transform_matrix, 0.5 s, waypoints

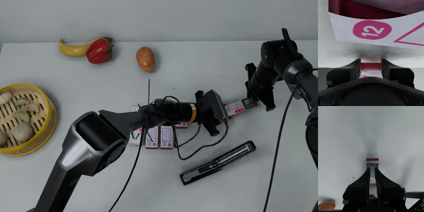R 390 -240 69, -1 0 -100, -95 -30 0, 12. L 365 -161 17, 24 -81 -54, 96 29 -1, 36. Camera 3 2 830, 43 4 -90, 3 -100 -3
right matrix: 0.302 -0.953 -0.006 0.390 -0.953 -0.302 0.002 -0.240 -0.004 0.005 -1.000 0.069; gripper: 0.012
left matrix: -0.169 0.956 0.241 0.365 0.510 0.294 -0.809 -0.161 -0.844 -0.014 -0.537 0.017; gripper: 0.036

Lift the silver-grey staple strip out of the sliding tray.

right matrix: 0.311 -0.949 -0.046 0.275 -0.950 -0.312 0.018 -0.259 -0.031 0.038 -0.999 0.081; gripper: 0.009
left matrix: -0.169 0.956 0.241 0.365 0.510 0.294 -0.808 -0.161 -0.843 -0.014 -0.537 0.017; gripper: 0.035
